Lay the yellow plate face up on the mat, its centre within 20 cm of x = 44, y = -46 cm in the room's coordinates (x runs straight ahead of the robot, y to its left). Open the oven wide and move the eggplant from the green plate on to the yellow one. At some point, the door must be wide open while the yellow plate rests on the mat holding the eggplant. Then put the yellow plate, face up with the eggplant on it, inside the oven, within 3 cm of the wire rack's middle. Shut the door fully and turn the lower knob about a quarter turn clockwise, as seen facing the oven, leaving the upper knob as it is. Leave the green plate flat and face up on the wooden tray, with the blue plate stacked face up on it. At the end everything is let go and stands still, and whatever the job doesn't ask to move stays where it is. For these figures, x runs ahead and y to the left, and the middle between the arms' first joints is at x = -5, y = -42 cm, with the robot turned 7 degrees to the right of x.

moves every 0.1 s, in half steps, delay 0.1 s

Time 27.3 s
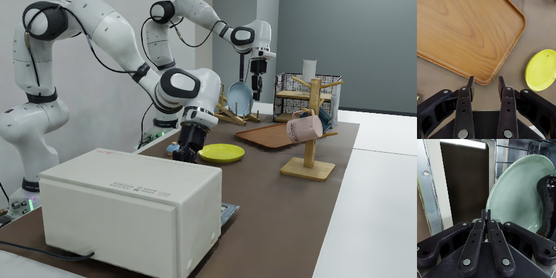C517 R478610498475579445466439428003e389500552 L554589692493595470467469411042e451495755

R513476538 L536482581523500498500
R517480550 L538482581526500499506
R522484560 L543482586528502498507
R528486573 L550480593530502497507
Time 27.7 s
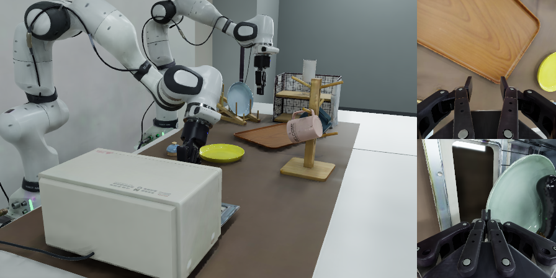C517 R481608503476579443467438429003e390501553 L561584703496598479465479409051e452495754

R524490566504504503497 L543484582524502500500
R527490576506504504497 L542482584524502500506
R530490583506506504497 L544482590526504499506
R532488591506506504497 L549478596528506498506
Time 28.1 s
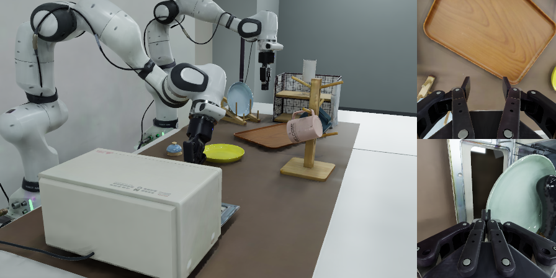C517 R485607511477578442467438429003e392501554 L567581711498599486465486407055e454496753

R533486593506506504497 L540482585525506497500
R529486586506506504497 L530488568520504500500
R524486575506506504497 L518494553518504500500
R518488562507506506497 L510496546516504501500
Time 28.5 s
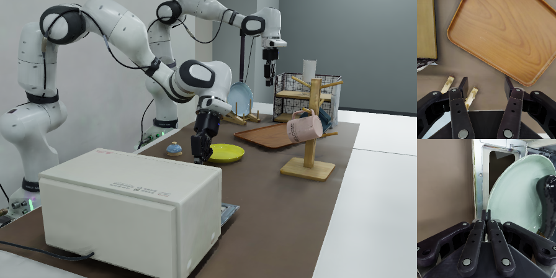C517 R490606523478578442467438429003e396503556 L573578720501600493464494407058e456496752

R514488553507506506497 L509496542514504502500
R508488545507506506497 L505496540512504503500
R506488541506506504497 L503498539512504503500
R503488540504506505497 L502500537512504503500
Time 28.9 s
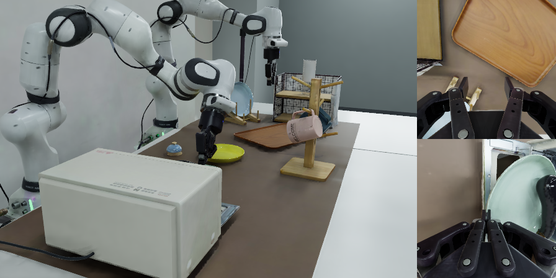C517 R493606526477579442467438429003e399504556 L574578721502600495463496407058e457496752

R502488541504506505497 L500500533511502504500
R502488541505506506497 L500502533511502504500
R502488541507506506497 L499500531511502504500
R500488538507506506497 L499500531511502504500
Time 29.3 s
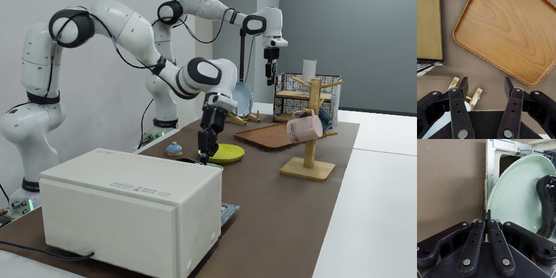C517 R494606529477578442467438429003e400505557 L574578721502600495463496407058e457496752

R497488532506506504497 L499500531511502504500
R496490529506506504497 L499500531511502504500
R492490526506506504497 L497502532511502504500
R492490526507504506497 L498500525508502503500
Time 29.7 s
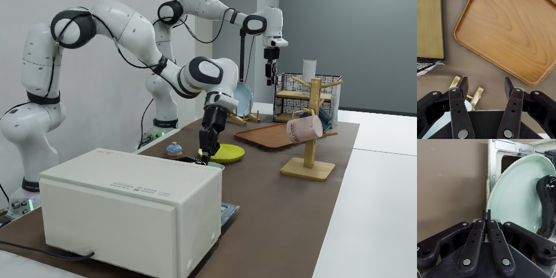C517 R495606530477578442467438429003e401505557 L574578723501600497463497407058e458496752

R491490524507504506497 L501500515
R491490524507504506497 L500500509
R491490524507504506497 L499500507
R491490524507504506497 L499500507
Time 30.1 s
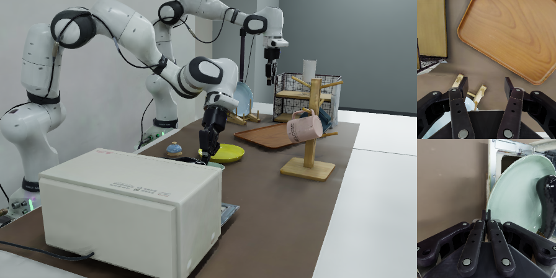C517 R495606530477578442466438429003e401505557 L575578724500600498463498407058e458496752

R491490524507504506497 L499500507
R494490520504502505497 L498500505
R498492514
R499496507
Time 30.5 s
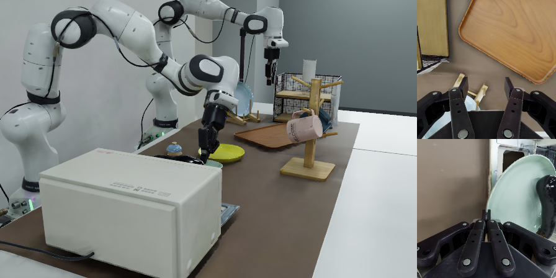C517 R494605533475579444466439429003e401505557 L574578725500600499463499407058e458496752

hold
hold
hold
hold
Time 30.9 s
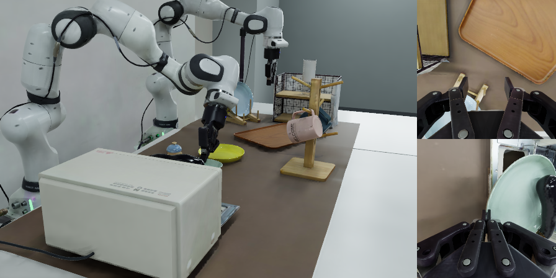C517 R494604534475579444466439428003e401505557 L574578725500600500462500407058e458496752

hold
hold
R500500504502496499497
R499500512502492499497
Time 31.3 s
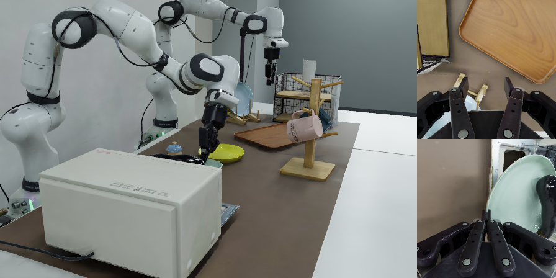C517 R494604534474579445467439428003e401506558 L574578725500600500462500407058e458496752

R499498531504482500497
R498496547504472500497
R494494567505460497497
R486492577507452497497
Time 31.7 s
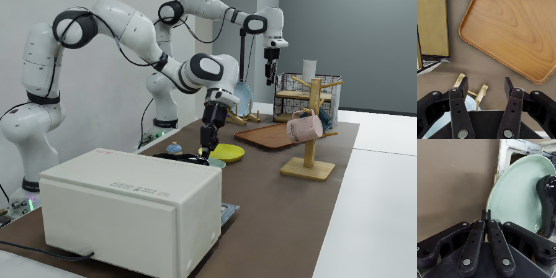C517 R496605540479581445476441423003e400505559 L574578725500600500462500407058e458496752

R477488579506448495497
R469484576506446495497
R469482574506444495497
R468484573506444495497
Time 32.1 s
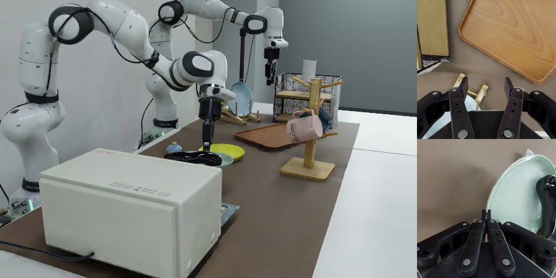C517 R496604553491583446495445417003e395502561 L574578725500600500462500407058e458496752

R468484573506444495497
R469486574506446495497
R467488575506446495497
R468488577507446497497
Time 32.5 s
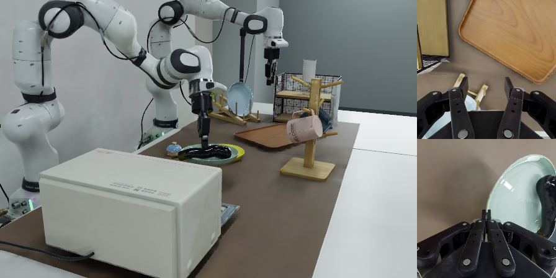C517 R495603567508586450521449417003e385499564 L574578725500600500462500407058e458496752

R469488576507446497497
R471488575507446497497
R477490573506446495497
R481492573505446496497
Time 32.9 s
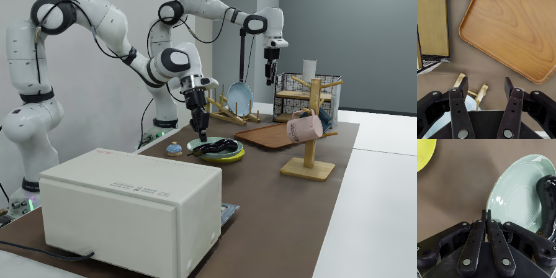C517 R495602579519588457542453422003e380497566 L574578725500600500462500407058e458496752

R489496571502446495497
R496500571502446495497
R502502570502444495497
R505502568500444496497
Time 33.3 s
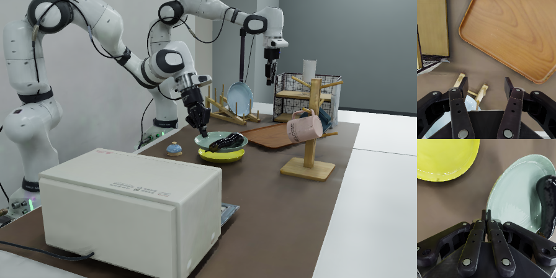C517 R496602592530589466561455436003e377497567 L574578725500600500462500407058e458496752

R510502568500444496497
R512504572497444495497
R515510575499444494497
R519514577500444496497
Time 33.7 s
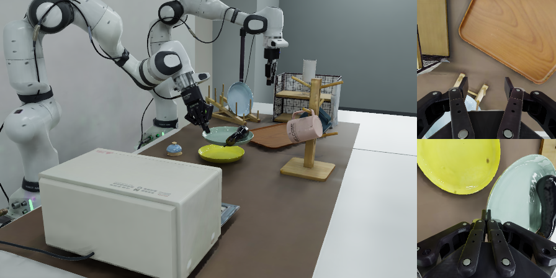C517 R499602605539589478578455457003e378497568 L574578725500600500462500407058e458496752

R521516578498444496497
R523516578498444496497
R533514584500444496497
R542510589500444496497
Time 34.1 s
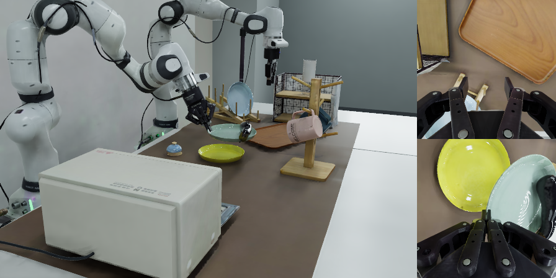C517 R502604616544589489587455481003e382498568 L574578725500600500462500407058e458496752

R553512590500450496497
R560514591502458495497
R559514583503466496497
R564516580502468495497
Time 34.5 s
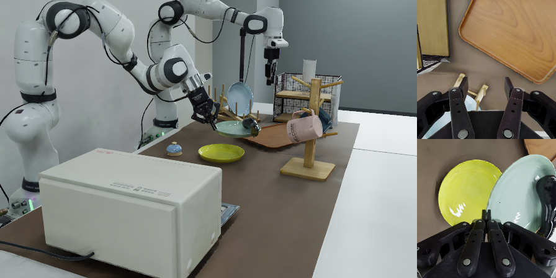C517 R508605628545589499589455500003e390501569 L574578725500600500462500407058e458496752

R570514580502470495497
R574514582502472495497
R559510565502478495497
R560512567502478495497
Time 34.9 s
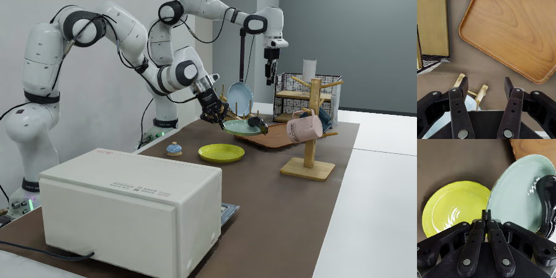C517 R517608638544589506589455511003e401506570 L574578725500600500462500407058e458496752

R563512568500476496497
R569510576499474494497
R557508564499480494497
R560510567499480494497
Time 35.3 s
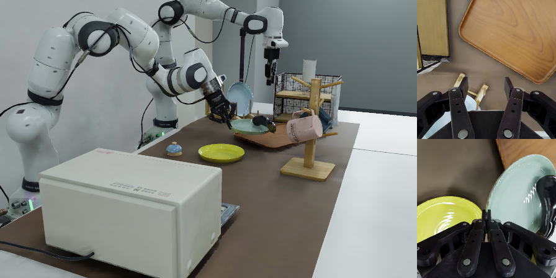C517 R524609645544589510587455519003e409512571 L574578725500600500462500407058e458496752

R564510570500478496497
R571508575500476496497
R558506563500480496497
R562510566502480495497
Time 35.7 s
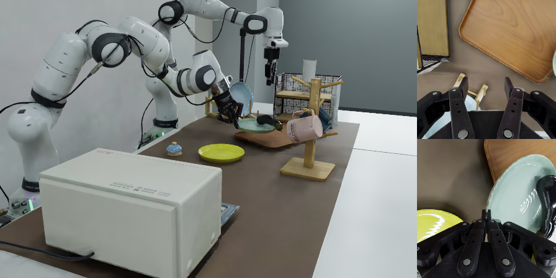C517 R532611653543589514585455527003e417519573 L574578725500600500462500407058e458496752

R566512571502480495497
R571512577502478495497
R576518577502482495497
R576520573502486495497
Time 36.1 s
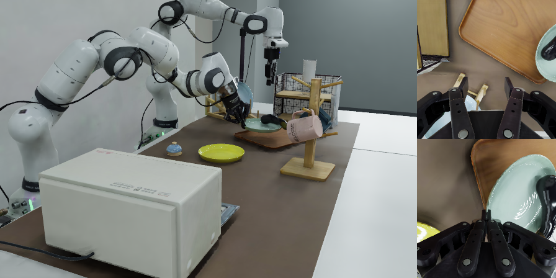C517 R541614663541589518582455537003e425530578 L574578725500600500462500407058e458496752

R572520564503488496497
R557514551503492496497
R551510542505494496497
R543506535505496496497
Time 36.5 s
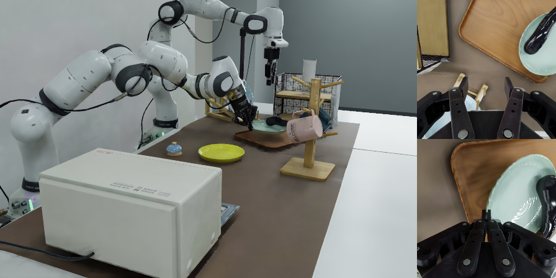C517 R548618668540590519580456540003e430541582 L574578725500600500462500407058e458496752

R537502531505498496497
R531500529503498496497
R527498529503498496497
R522496527504498494497
